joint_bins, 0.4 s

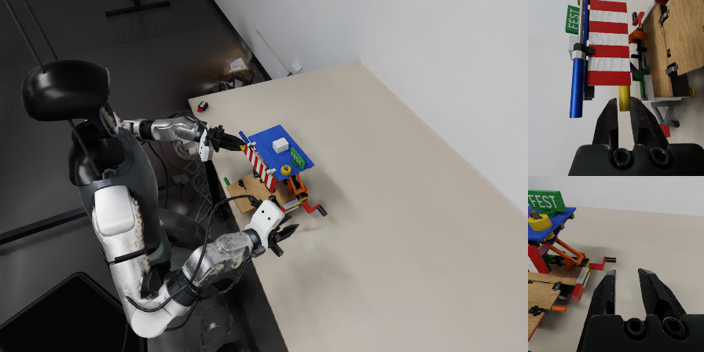R joints 2 -51 -15 -31 61 44 -4, 330 -217 162, 93 21 -29, 22 -97 1, 22. L joints -7 48 -19 -30 36 7 -25, 324 79 136, 82 -53 -23, -27 -1 -96, 11. Camera 117 -545 792, 26 58 -77, 92 -40 0

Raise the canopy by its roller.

128 128 128 128 128 128 128 72 166 127 126 113 175 117 184 0
